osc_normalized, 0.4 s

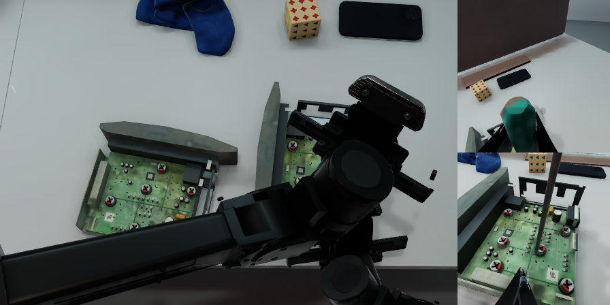R 235 -142 56, 89 13 -44, 14 -99 -1, 0. L 288 -170 274, 79 -52 -33, -56 -83 -3, 20. Camera 11 -2 847, 38 2 -93, 0 -100 -2

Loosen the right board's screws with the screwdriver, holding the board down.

[-0.004, 0.001, 0.000, 0.001, 0.002, 0.001, 1.00, -0.077, -0.061, -0.001, -0.013, 0.012, -0.444, 1.00]
